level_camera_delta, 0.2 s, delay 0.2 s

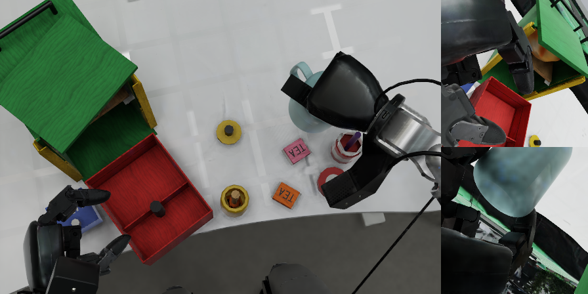R 146 789 258, 0 94 34, -94 -11 33, 75, tips -13 43 131, -12 130 129, -47 46 60. L -140 758 91, 75 45 47, 45 17 -88, 48, tips -1 -55 129, -1 -111 136, -43 -44 60. Camera 951, 0 97 24, 100 0 0

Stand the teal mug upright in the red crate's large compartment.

R441425448497472549457i500500500m500500500 L555498544500527437544t496516500i496483500
